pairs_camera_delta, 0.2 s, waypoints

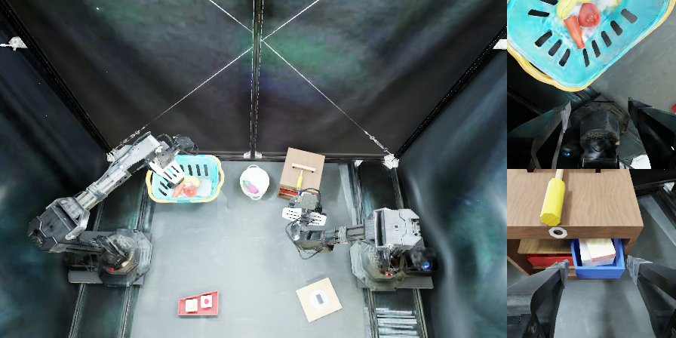R 197 113 1228, 20 -57 79, 97 20 -10, 61. L -287 39 1084, -3 45 89, 74 61 -28, 62. Camera 1252, 2 -43 -90

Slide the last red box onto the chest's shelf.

R: position x=-1 y=+1 z=+0 rotation rx=+0.2 ry=+0.2 rz=+0.1 grip=+1 | L: position x=+0 y=+0 z=+0 rotation rx=-0.1 ry=-0.1 rz=-0.1 grip=-1
